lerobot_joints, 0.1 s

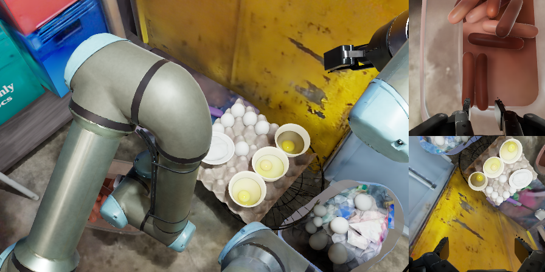R joints 45 -127 111 -96 -71 -42, 371 -264 727, 48 -1 -88, -2 100 -2, 87. L joints 57 -36 141 -187 -83 72, 339 186 70, -5 19 -98, 97 -24 -10, 36. Camera -17 16 1232, 46 -3 -89, -4 -100 1
{"right_j1.pos": 45.2, "right_j2.pos": -127.2, "right_j3.pos": 110.7, "right_j4.pos": -95.5, "right_j5.pos": -71.3, "right_j6.pos": -41.8, "right_grip.pos": 100, "left_j1.pos": 57.3, "left_j2.pos": -35.6, "left_j3.pos": 141.2, "left_j4.pos": -187.1, "left_j5.pos": -83.1, "left_j6.pos": 72.0, "left_grip.pos": 41}

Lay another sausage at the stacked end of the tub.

{"right_j1.pos": 45.2, "right_j2.pos": -127.2, "right_j3.pos": 110.7, "right_j4.pos": -95.5, "right_j5.pos": -71.3, "right_j6.pos": -41.8, "right_grip.pos": 100, "left_j1.pos": 69.3, "left_j2.pos": -45.6, "left_j3.pos": 141.6, "left_j4.pos": -180.8, "left_j5.pos": -92.3, "left_j6.pos": 87.8, "left_grip.pos": 41}
